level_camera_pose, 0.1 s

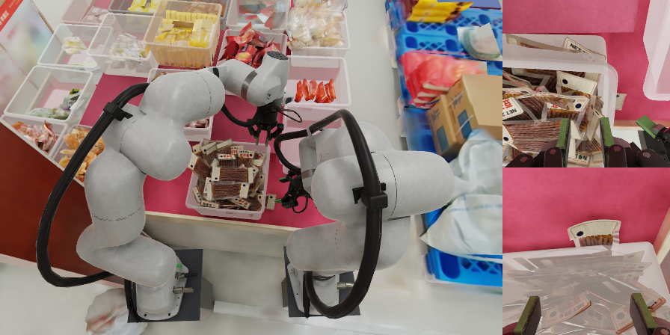R 105 1061 439, -61 78 16, -23 1 -97, 84. L 39 953 597, -11 95 -28, 99 8 -13, 32. Camera 1181, 0 89 45, 100 0 0
R526765360439578516477501403084 L510738399489595472599508487032

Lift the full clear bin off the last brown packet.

R524779357440579513480500402084 L515746389490595472599507489032
